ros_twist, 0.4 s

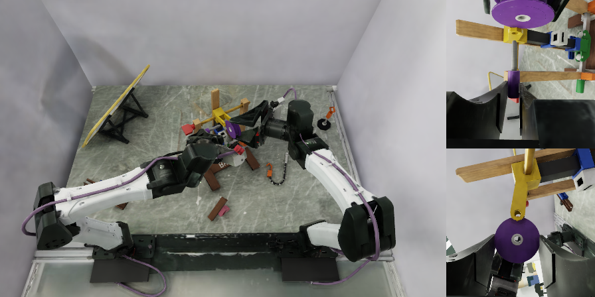R 291 -62 300, 42 89 -19, -20 -11 -97, 60. L 267 34 296, 89 -31 -33, -41 -25 -88, 16. Camera -180 -11 963, 51 -2 -86, -1 -100 1

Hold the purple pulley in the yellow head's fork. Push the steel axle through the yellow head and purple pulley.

right_twist: {linear: {x: 0.002, y: 0.000, z: 0.000}, angular: {x: 0.00, y: 0.00, z: 0.00}}
right_gripper: {position: 0.019}
left_twist: {linear: {x: 0.000, y: 0.000, z: -0.002}, angular: {x: 0.01, y: 0.01, z: 0.00}}
left_gripper: {position: 0.000}
